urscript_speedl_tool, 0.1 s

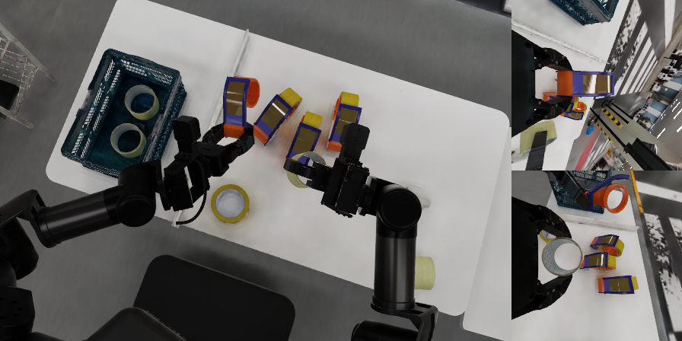R 137 1118 218, -24 91 35, 92 33 -21, 85. L -27 1102 310, 49 56 67, 86 -43 -27, 60. Camera 1293, 1 98 19, 100 -1 0

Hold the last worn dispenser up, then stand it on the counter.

speedl(in_tool([-0.199, -0.032, 0.154, -0.52, 0.02, -0.87]), a=5) # right
rq_move(143) # right
speedl(in_tool([-0.063, -0.022, -0.018, -0.07, -0.18, 0.01]), a=5) # left
rq_move(206) # left
